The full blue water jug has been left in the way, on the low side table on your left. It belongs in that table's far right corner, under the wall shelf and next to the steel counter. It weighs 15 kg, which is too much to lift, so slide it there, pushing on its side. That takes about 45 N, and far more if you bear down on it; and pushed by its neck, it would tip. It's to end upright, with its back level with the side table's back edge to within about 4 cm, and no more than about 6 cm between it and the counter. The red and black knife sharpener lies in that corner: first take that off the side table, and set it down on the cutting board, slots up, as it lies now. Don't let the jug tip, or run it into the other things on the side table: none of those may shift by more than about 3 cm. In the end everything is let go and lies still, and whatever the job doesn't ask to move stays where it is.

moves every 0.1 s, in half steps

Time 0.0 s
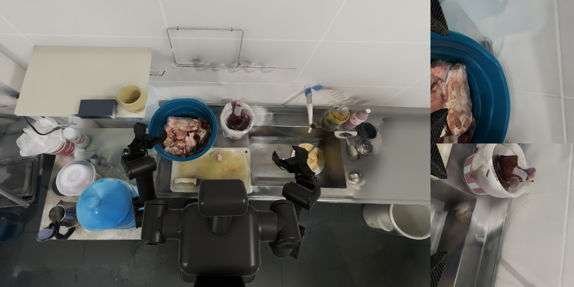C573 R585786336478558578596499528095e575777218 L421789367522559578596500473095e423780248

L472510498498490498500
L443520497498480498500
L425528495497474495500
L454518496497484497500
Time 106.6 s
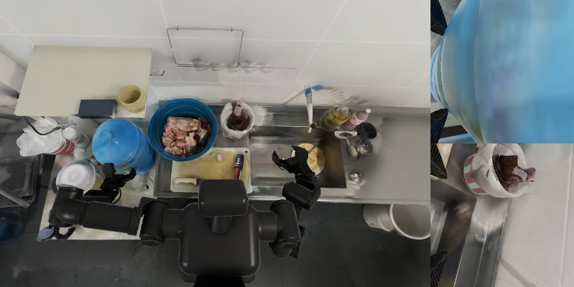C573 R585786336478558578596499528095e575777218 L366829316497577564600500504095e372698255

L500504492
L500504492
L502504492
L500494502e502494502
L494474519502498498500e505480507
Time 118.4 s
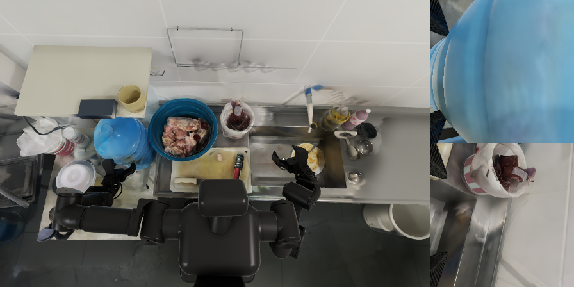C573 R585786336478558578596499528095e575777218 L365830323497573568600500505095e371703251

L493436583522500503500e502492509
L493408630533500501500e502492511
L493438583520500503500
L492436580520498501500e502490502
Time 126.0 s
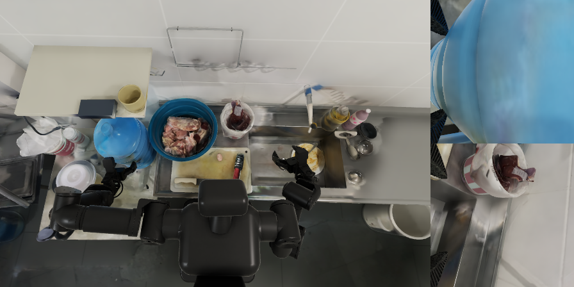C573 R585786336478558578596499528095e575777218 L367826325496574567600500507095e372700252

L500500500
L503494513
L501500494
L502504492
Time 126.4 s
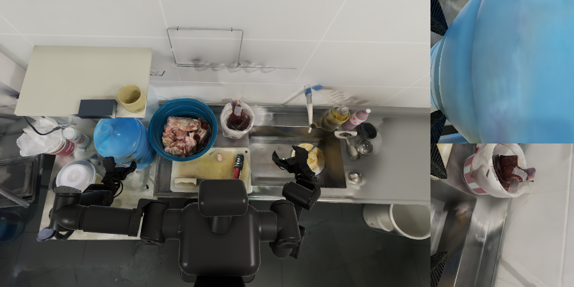C573 R585786336478558578596499528095e575777218 L367826327496573568600500507095e372699252

L501504494
L500502502500500500500e500502500
L495494513502500500500e500502500
L493490521504498501500e500502500
L494490519e500502500
L494490517
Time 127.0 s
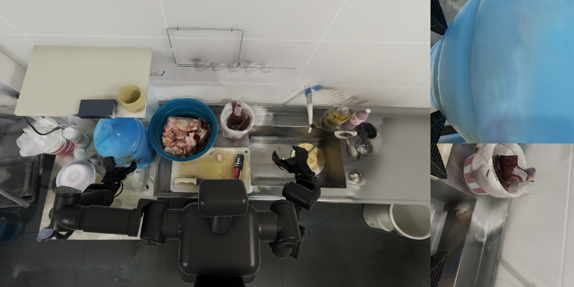C573 R585786336478558578596499528095e575777218 L367826327496573568600500507096e372700252

L494490515
L494490515
L494490517
L494488517
L492488517
L493488515
L494488515
L494488517
L492488517
L493488515
L494488515
L494488517
L492480545510500502500e498508498
L488462598520500503500e497526495
L486446624526500502500e497530497
L484444640528500502500e497536495
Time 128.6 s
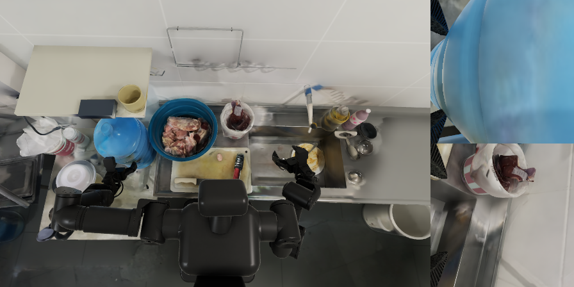C573 R585786336478558578596499528095e575777218 L367828327496574567600500506096e371701251

L485432638532498503500e498528498
L488436616528496502500
L482418660536496502500e498526500
L489432610527496500500
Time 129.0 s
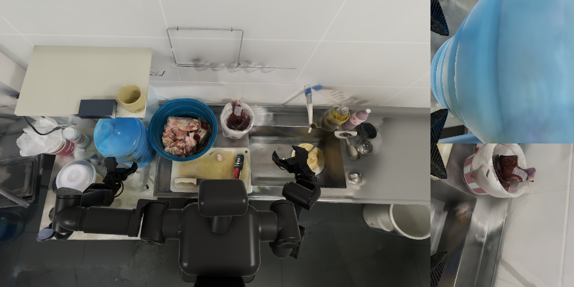C573 R585786336478558578596499528095e575777218 L367830328497574567600500505096e371703251

L482414640534494502500e499512504
L485422620530496503500e499508504
L487436600524496501500e500510502
L483412662538494503500e500520502
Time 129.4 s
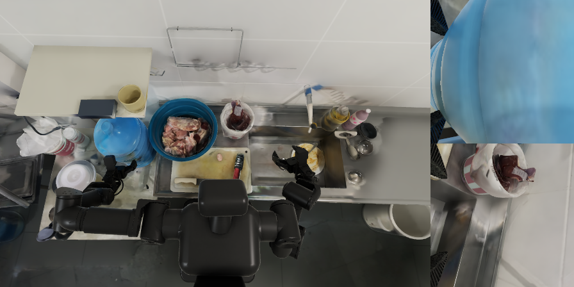C573 R585786336478558578596499528095e575777218 L366829329496574568600500505095e371703251

L489436600524498501500
L484422626530494503500e500512502
L489436592524496501500e501506504
L482410650536494502500e499514504
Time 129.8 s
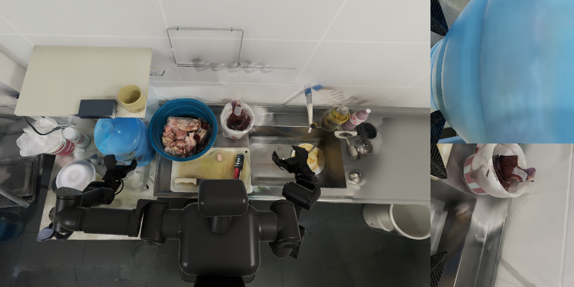C573 R585786336478558578596499528095e575777218 L366829329496573568600500506095e371704251

L489436594522498501500
L485420622530496503500
L486426606526496502500
L485414638534496502500
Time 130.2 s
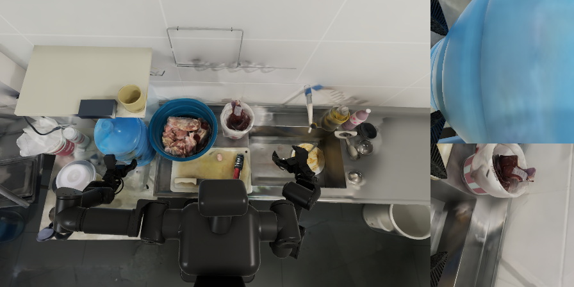C573 R585786336478558578596499528095e575777218 L366829330496573568600500506095e371704250

L490438590522498501500
L484422615530496503500
L487428600526496502500
L484414632532496503500
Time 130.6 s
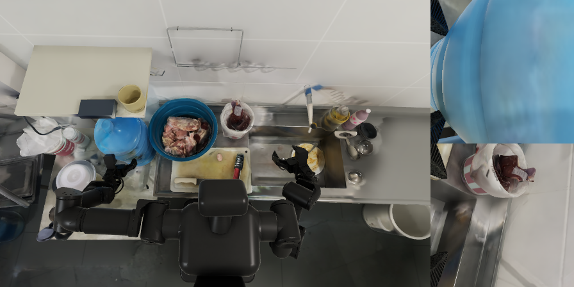C573 R585786336478558578596499528095e575777218 L367828331496573569600500506095e371704250

L489440584522498503500
L484426607528496502500
L488430596524498501500
L486416626530496503500
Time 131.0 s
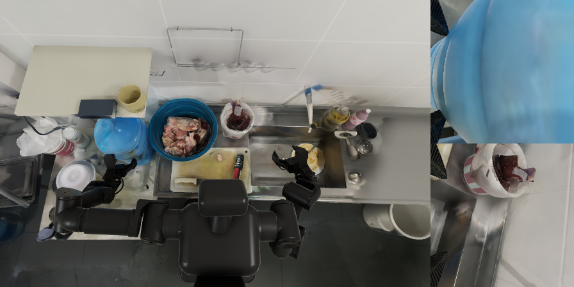C573 R585786336478558578596499528095e575777218 L366828331496572569600500506095e371704250

L490440582520498503500
L485428603526496502500
L490442578520498501500
L484426605526496502500
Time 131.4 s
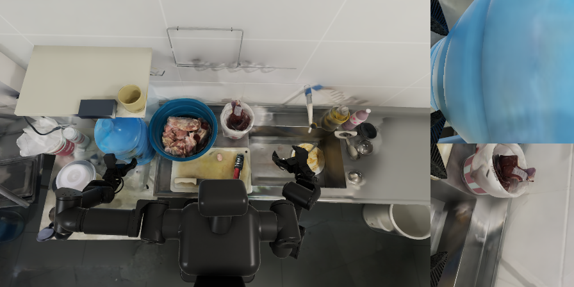C573 R585786336478558578596499528095e575777218 L366828332496572569600500506095e371704250

L488442577520496503500
L486428599526496502500
L491442576520498501500
L486430595524498501500
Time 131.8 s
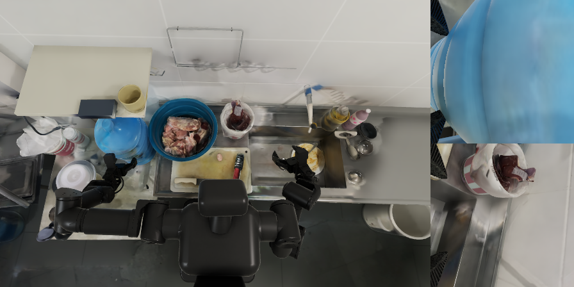C573 R585786336478558578596499528095e575777218 L366828332496572569600500506095e371705250

L489442573520498503500
L486424608526496502500
L489444573518498502500
L487422612528496502500
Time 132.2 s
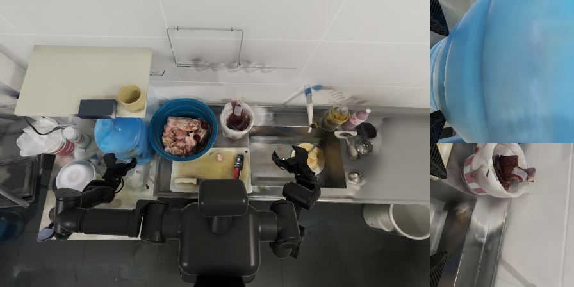C573 R585786336478558578596499528095e575777218 L366827333496572570600500506095e371704250

L491444574518498500500
L487434591524496501500
L490446570520498503500
L486432595524496501500e502502511
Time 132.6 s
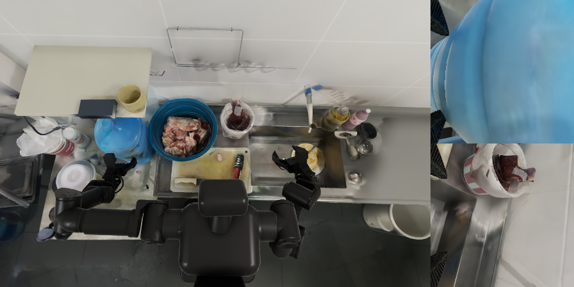C573 R585786336478558578596499528095e575777218 L366828332495572569600500506095e371704250

L491438584522498501500e502498511
L489426610526498502500e502502511
L492450570518498502500
L492436580522498501500e500498500
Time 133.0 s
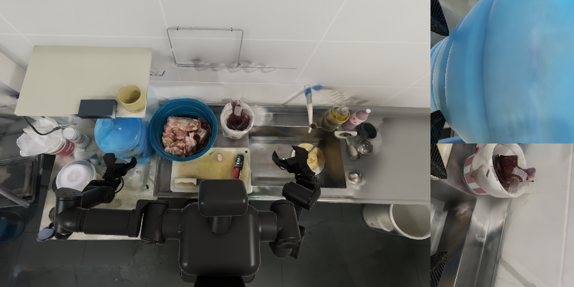C573 R585786336478558578596499528095e575777218 L366828332495571570600500506095e371705250

L500500500500500500500
L500500500500500500500
L500504492
L501514478
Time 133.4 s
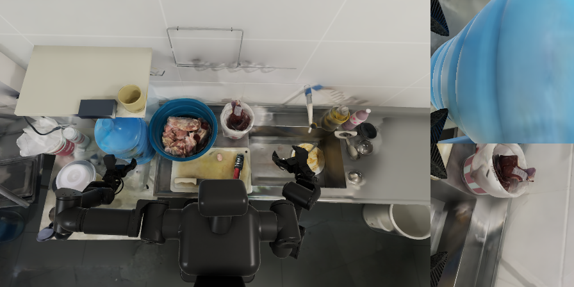C573 R585786336478558578596499528095e575777218 L366828331495572570600501506095e371704250

L502506492
L502504492
L501504494
L501504494
L503504497
L503504497
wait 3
L502492472
L503482443
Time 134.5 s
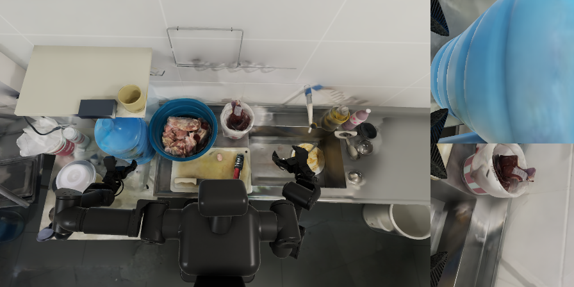C573 R585786336478558578596499528095e575777218 L366827328496572570600500506095e371703250

L501482431
L502488439
L500490453
L500494473
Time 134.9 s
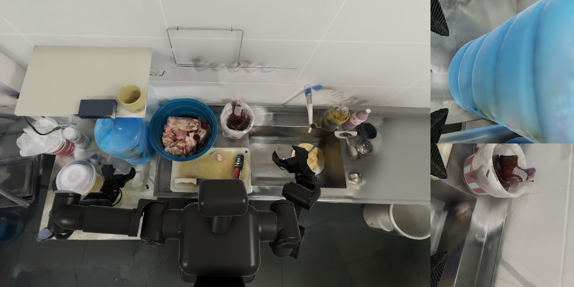C573 R585786336478558578596499528095e575777218 L367825317496572569600500506095e372697250

L501492480
L501490480
L497492477
L498494481
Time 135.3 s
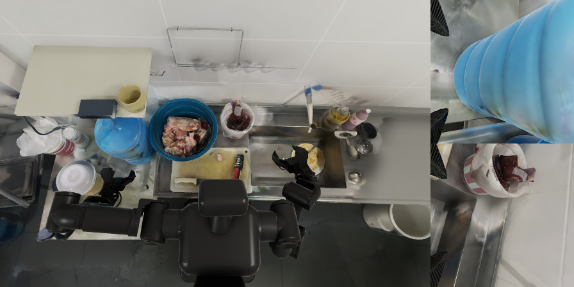C573 R585786336478558578596499528095e575777218 L367823313496572569600500506095e372696250

L499494485
L499494487
L499494487
L499494487
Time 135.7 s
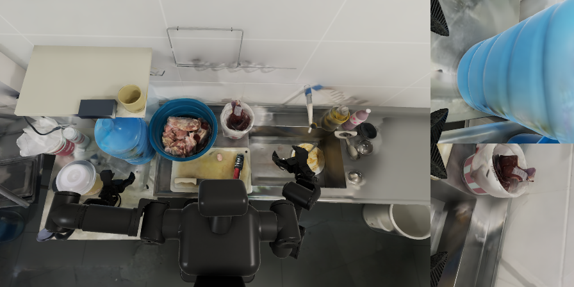C573 R585786336478558578596499528095e575777218 L368822310496572569600500506095e372695250

L498496491
L498498498
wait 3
L500496502
hold
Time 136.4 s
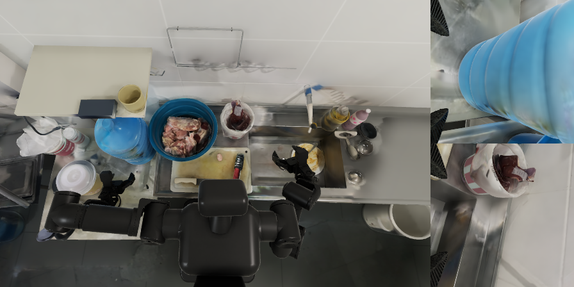C573 R585786336478558578596499528095e575777218 L368822309495572569600500506095e372695250

hold
hold
hold
hold
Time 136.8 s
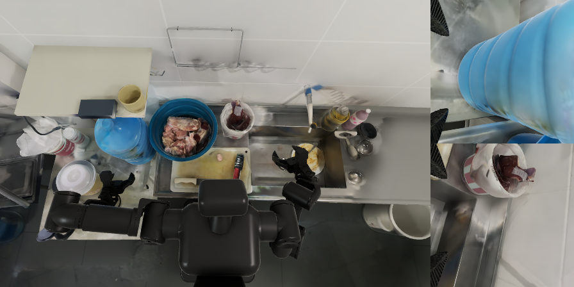C573 R585786336478558578596499528095e575777218 L367822309495572569600500506095e372695250

hold
hold
hold
hold
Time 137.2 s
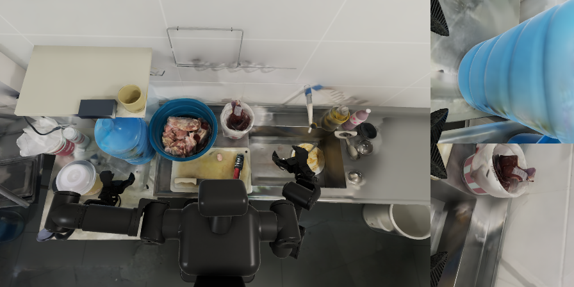C573 R585786336478558578596499528095e575777218 L367822309495572569600500506095e372695250

hold
hold
hold
hold
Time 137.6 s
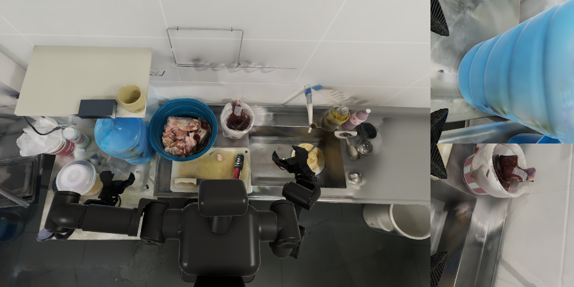C573 R585786336478558578596499528095e575777218 L367822309495572569600500506095e372695250

done
